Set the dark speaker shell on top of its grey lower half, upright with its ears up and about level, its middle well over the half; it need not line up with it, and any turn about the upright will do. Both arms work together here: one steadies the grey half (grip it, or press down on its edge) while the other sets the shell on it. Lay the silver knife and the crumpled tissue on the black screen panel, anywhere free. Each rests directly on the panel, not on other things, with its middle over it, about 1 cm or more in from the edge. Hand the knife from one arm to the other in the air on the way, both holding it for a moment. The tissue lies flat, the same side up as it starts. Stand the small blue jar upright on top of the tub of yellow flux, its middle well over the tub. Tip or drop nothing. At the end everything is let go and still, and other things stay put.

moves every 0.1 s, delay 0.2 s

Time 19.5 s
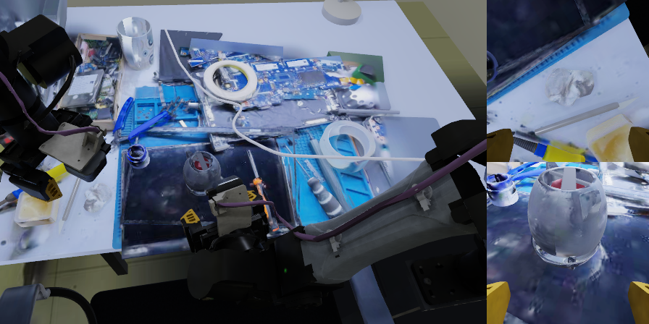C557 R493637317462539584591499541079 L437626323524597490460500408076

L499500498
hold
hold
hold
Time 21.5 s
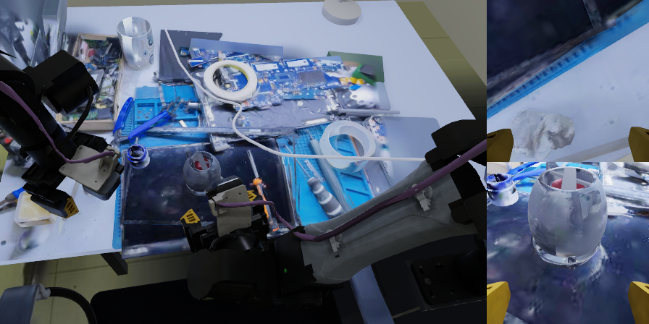C557 R493637317462539584591499542079 L440638322525596490461500408076

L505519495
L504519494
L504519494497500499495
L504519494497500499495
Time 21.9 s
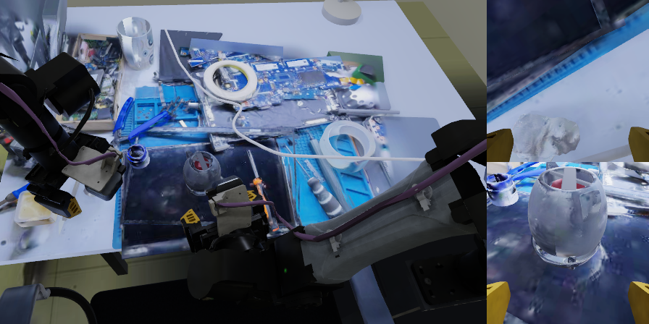C557 R493637317462539584591499542079 L440639323526596491461502408076

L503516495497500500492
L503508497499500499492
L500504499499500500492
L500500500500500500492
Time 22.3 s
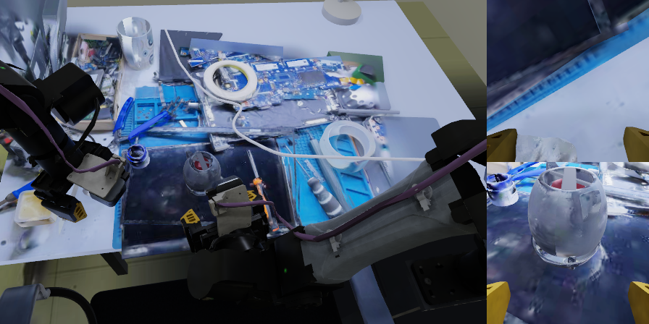C557 R493637317462539584591499542079 L441644321526596488461500408067

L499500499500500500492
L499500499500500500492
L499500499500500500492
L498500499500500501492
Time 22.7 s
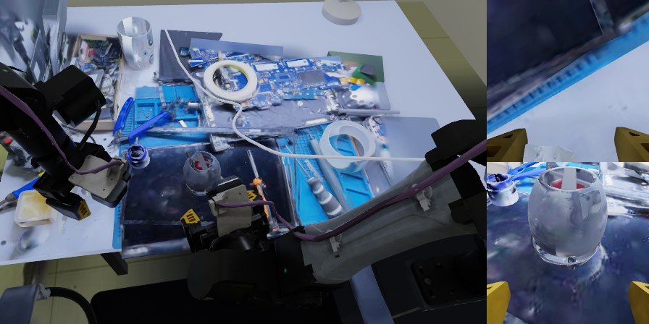C557 R493637317462539584591499542079 L441644321527596489461500408053

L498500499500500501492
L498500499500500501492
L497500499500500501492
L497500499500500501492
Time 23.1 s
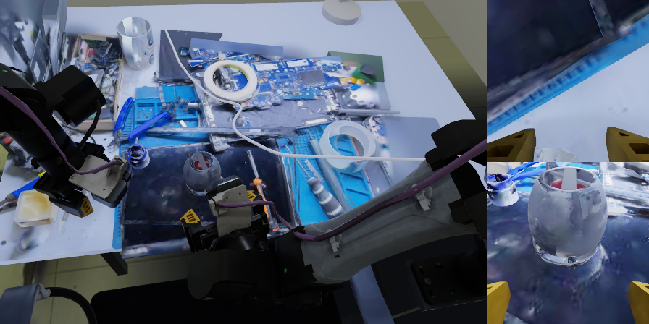C557 R493637317462539584591499542079 L442644321528595488461500408043

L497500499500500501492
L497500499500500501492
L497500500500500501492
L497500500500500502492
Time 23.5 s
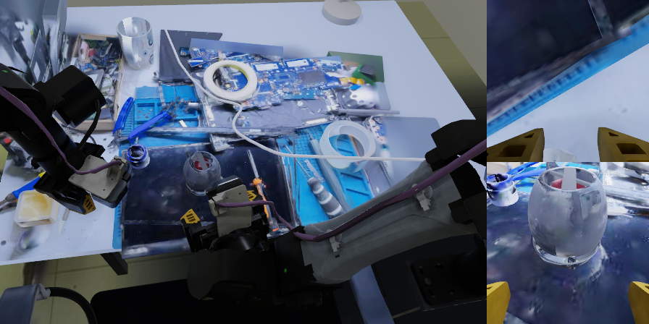C557 R493637317462539584591499542079 L442644321528595488461500408029

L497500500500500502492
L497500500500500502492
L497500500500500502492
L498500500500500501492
